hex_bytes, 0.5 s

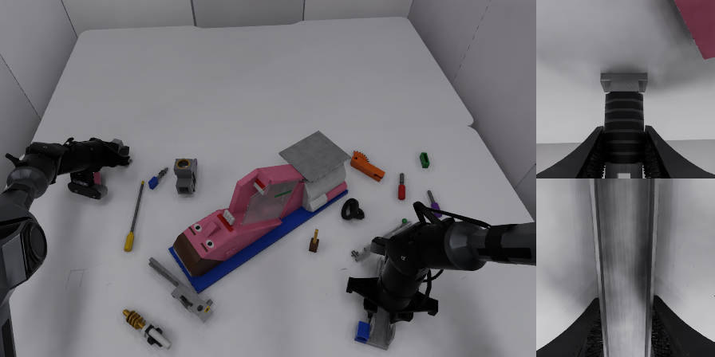R 205 674 240, 0 100 -6, 95 -2 -30, 30. L -355 643 617, 28 61 75, -94 0 35, 24. Camera 688, 0 77 64, 100 0 0

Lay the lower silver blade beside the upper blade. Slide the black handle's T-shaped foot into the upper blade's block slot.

8057FC74E80380181CFFF69280169E7D082F876FFF
